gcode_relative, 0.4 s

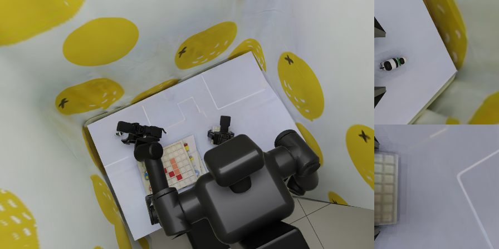R 231 -120 17, 40 -23 -89, -50 -87 0, 89. L 415 319 74, 38 59 -72, 84 -54 0, 61. Camera 67 142 1410, 19 -9 -98, -42 -91 0

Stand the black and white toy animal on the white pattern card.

T1 G91 G1 X-0.1 Y0.4 Z11.4 A0.0 B0.0 C0.0 S82.3
T2 G91 G1 X-0.1 Y-0.4 Z-0.1 A0.0 B0.0 C0.0 S61.5
